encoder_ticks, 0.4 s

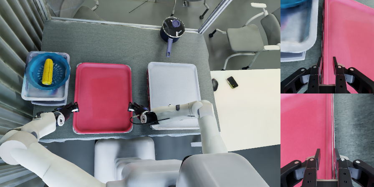R joints -70 -6 121 -89 -72 34 -39, 399 22 72, 58 28 -76, -1 -94 -34, 29. L joints -75 54 -141 -83 38 -9 12, 401 366 72, 57 -28 -77, -1 -94 34, 29. Camera 151 201 1140, 28 -20 -94, -5 -98 19
1248,1982,3429,1041,1231,2438,1605,29,1191,2667,444,1103,2484,1948,2185,29

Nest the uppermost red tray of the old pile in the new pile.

1269,1995,3440,1074,1243,2425,1617,0,1229,2645,451,1143,2489,1924,2198,0
